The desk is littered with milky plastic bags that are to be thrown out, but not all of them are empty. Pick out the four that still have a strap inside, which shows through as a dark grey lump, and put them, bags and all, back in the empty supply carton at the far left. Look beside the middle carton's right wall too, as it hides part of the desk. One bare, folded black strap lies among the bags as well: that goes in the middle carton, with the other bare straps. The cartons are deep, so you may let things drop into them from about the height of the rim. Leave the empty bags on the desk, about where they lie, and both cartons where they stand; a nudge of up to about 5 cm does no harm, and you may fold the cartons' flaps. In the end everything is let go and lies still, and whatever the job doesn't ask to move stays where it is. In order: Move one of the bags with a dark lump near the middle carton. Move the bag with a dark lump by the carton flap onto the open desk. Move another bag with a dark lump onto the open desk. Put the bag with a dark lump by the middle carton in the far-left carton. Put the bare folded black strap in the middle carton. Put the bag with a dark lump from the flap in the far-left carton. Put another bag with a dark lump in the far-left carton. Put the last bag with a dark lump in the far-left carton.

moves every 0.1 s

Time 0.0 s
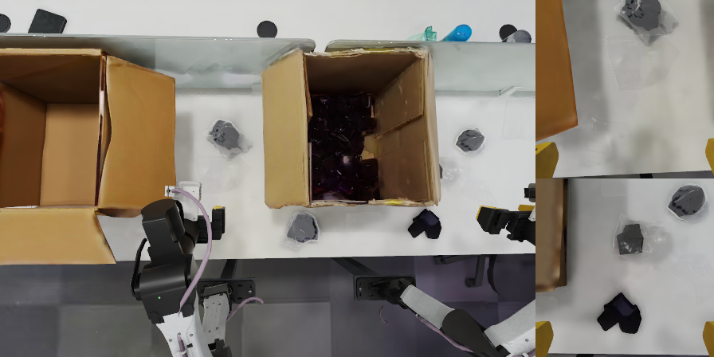C584 R649671249499588548600500501094 L463674250501589545600500497094

R502508505499500500500 L507499494502500502500
R504516509497500500500 L514498488505500503500
R511535518494500501500 L530507480506500503500
R516551526492500502500 L541514475507500502500
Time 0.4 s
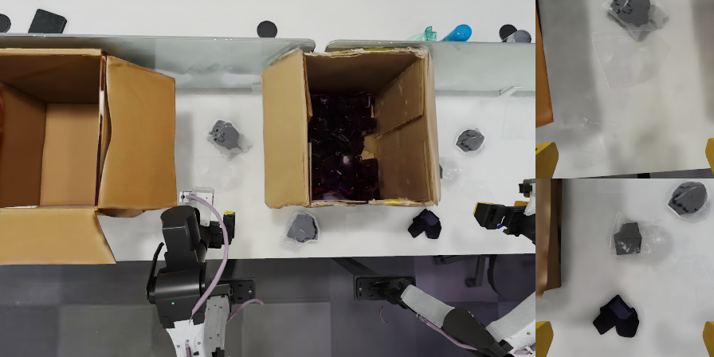C584 R651678252499589545600500502094 L471678246502589546600502493094

R518565531490501503500 L547524472505499501500
R517571531489502503500 L546530474505497500500
R514570530490502502500 L545532475505496499500
R511570530491502501500 L543531476506496498500
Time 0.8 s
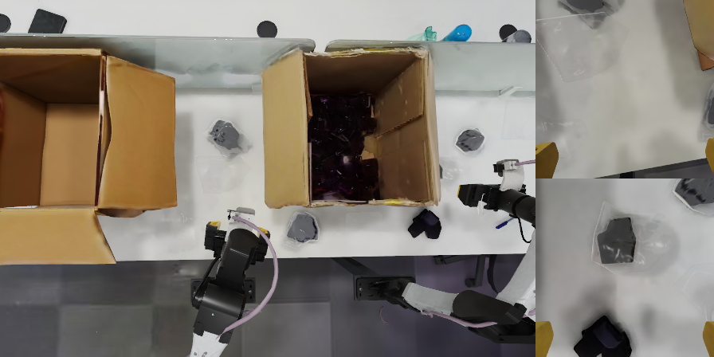C584 R657702264497593536600503502094 L491690236506588548598502483094

R503569530492502499500 L542530477507495497500
R495569530492502498500 L541530479508495496500
R485559525493503497500 L543535479507495497500
R481550521495503498500 L545540480506495499500
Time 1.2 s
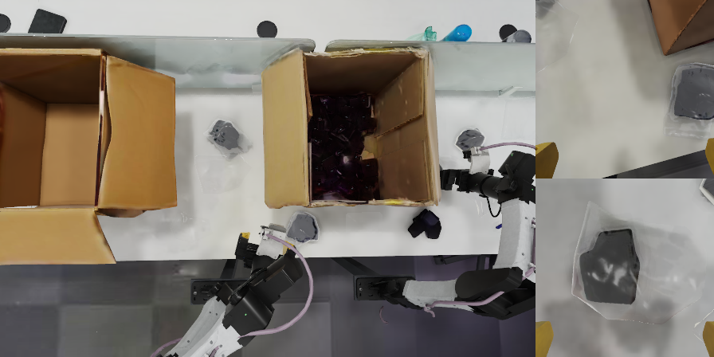C584 R654724274498596529600501503094 L509703227512586550597501475094

R484533514497504498500 L547542479508496499500
R490522510499504499500 L548542478510496497500
R497512504499504500500 L546542480512495496500
R501507501 L546543484512495495500
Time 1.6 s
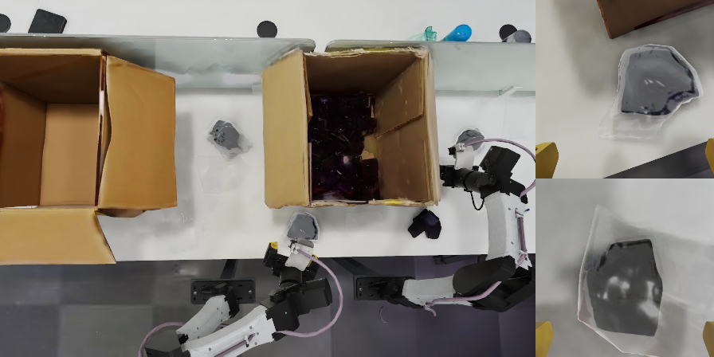C584 R651730277500596528600500501094 L527718218515583554595502470094

R502505500 L532542500509494496500
R502504500 L518538512506494498500
R501504501 L505524517504495500500
R501504501 L500515517503497501500
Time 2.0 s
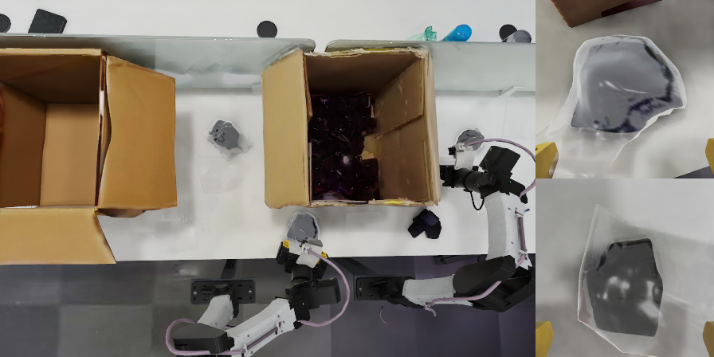C584 R651730276500596528600500501094 L537733218517580558596499473094

R501504501 L497505512503498501500
R502504501 L498501507504500502500
R502504501 L498499504503500502500
R501503501 L498498505503500501500
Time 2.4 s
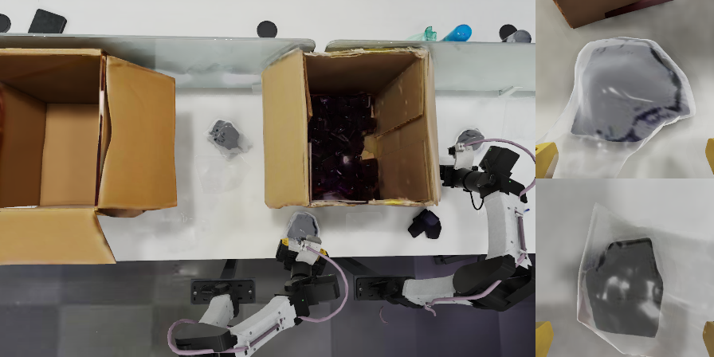C584 R651730276500596527600500500094 L537734219516579559597499474094

R501502501 L498498505503500501500
R501502501 L499498505503500501500
R501502501 L499497505503500501500
R501502501 L499497505503500501500
R501502500 L499497505503500501500
R501502500 L499497505503499501500
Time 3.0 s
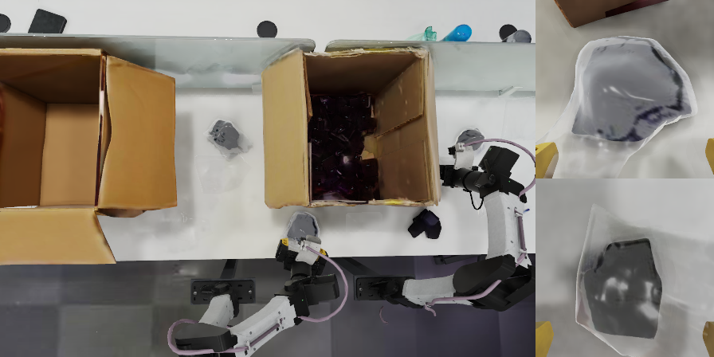C584 R651731277500596527600500500094 L536735219516580558597500474094

L499497505503499501500
L500497505503499500500
L500497504503499500500
L500497504503499500500
L500497504503500500500
R498509502 L504504511
R497518504501499500500 L507512517502499500500
R496530505 L506523523
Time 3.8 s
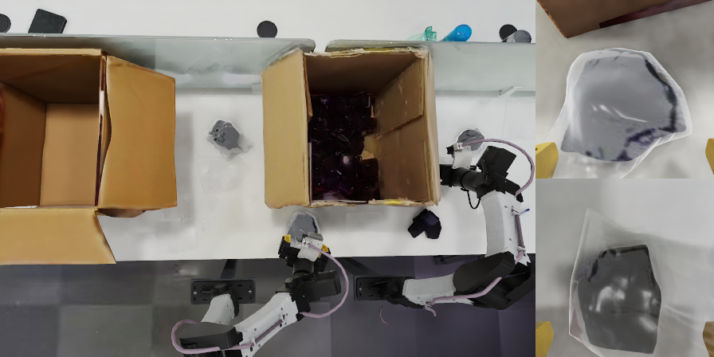C584 R651735278501596529600499499094 L539736223518578561597498475094

R495536505 L504529525500500503500
R495532506 L502527521500502504500
R495525505 L501523516499503504500
R497514504 L499519508498503504500
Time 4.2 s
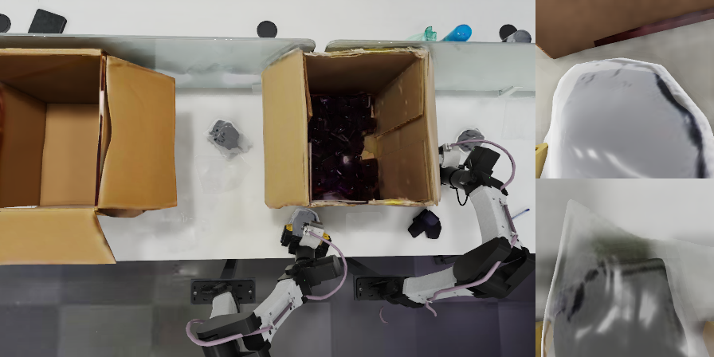C584 R651745280500596529600500500094 L541743231517576563597498476094

R498507502 L497517503497502504500
R498507499498500501481 L497512499497502503481
R498507497498500502481 L497508498498501503481
R498507497498500501460 L497507498499501502460
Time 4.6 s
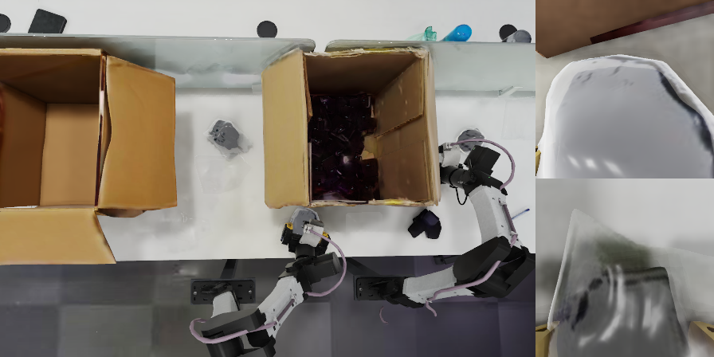C584 R651745281500595530600500500070 L541744231517577562597499475091

R498507497498500501460 L497507498499501502460
R498507496497500501460 L497507498499501502460
R498507496497500501460 L497507498498501503490
R498507496498500501460 L497507498498501503490
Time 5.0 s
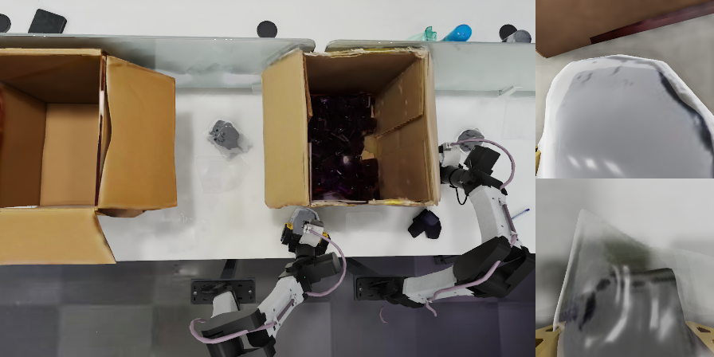C584 R651745281500595530600500500065 L541744231517577562597499475091

R502482499502500500490 L504485499500501499490
R505457500506499499490 L510463501502501495490
R506436494506499499490 L512441499503501494490
R510417491508499498490 L516424500505500491490
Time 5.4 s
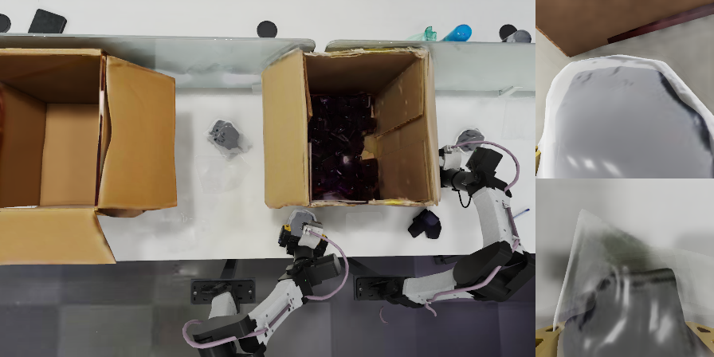C584 R650739276498597525600502499065 L539738230513579560597503475091

R515417498511499496490 L519428500505500490490
R513430501511498496490 L517442499505500490490
R505468499504498499490 L508476499502499496490
R499497495498498501490 L500500498499499501490
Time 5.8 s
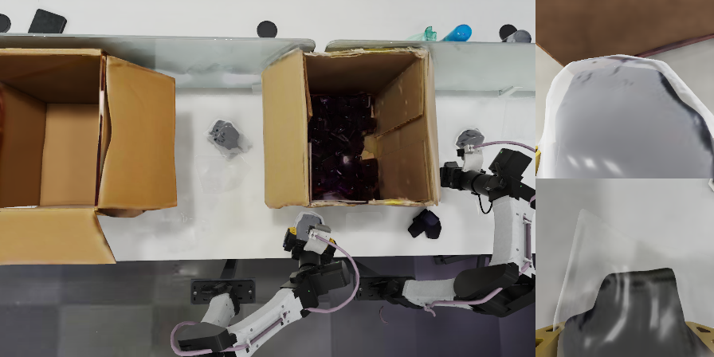C584 R653725274500596529600500499065 L541726229516578561597500474091

R499501497 L501503499
R499500498 L502501500
R499499498 L502499500
R499498498 L503497500
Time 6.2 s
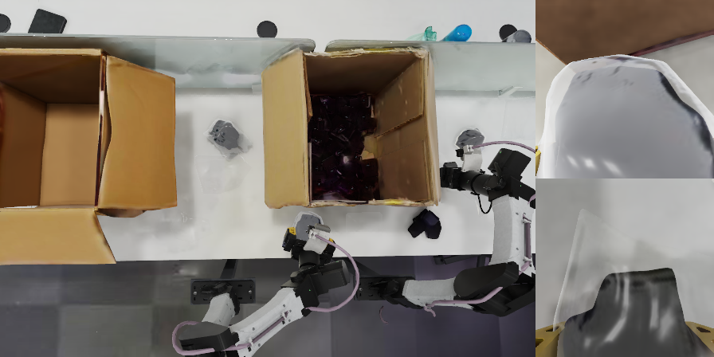C584 R653726274500596528600500499065 L541727229515578561597502474091

R499498498 L503497500
R499498498 L503497500
R500498498 L503497500
R500497499 L503497500
R500497500 L503497500
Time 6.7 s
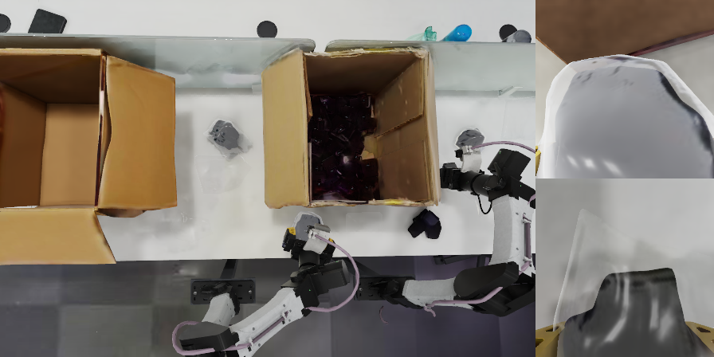C584 R653726274500596527600501500065 L541727229514578560597502475091

R501497500 L503497500
R501497500 L503497500
R501497500 L503497500
R501497500 L503497500
R502485493504500501490 L495485501502499498490
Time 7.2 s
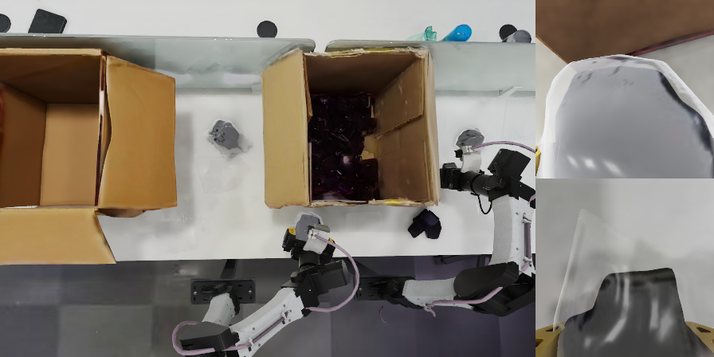C584 R653726274499596527600501500065 L540727228514579560597502475091

R504473485508499502490 L486473502503497496490
R504463462510499505490 L472452501504496494490
R504454446512498506490 L461435501505496492490
R492454438513497504490 L451433500504495493490
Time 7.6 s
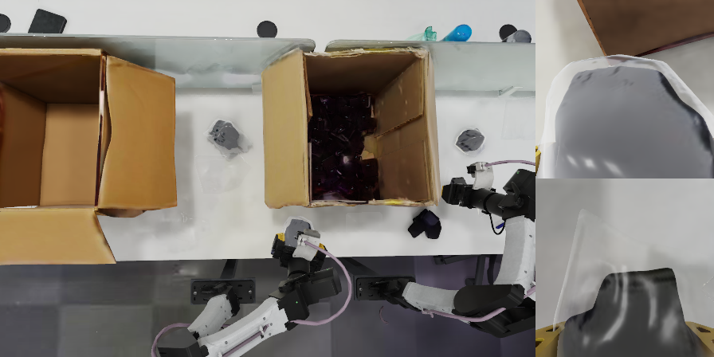C584 R655719259495595530600506497065 L529715226513579560597502477091

R480460438513496502490 L444437502504494494490
R463470441510496500490 L438442504504493496490
R455476445508496498490 L436444507505492498490
R445482453505496497490 L437444512507490499490
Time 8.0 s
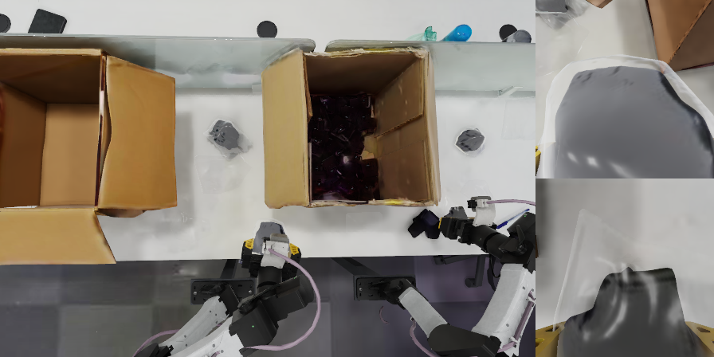C584 R644711237494593536600507500065 L507696226507577564599500489091

R440487459504496496490 L438445516508488501490
R435491468503493496490 L442451522506487505490
R433496473502492496490 L446457527504487508490
R438499481501491498490 L447457528505488509490
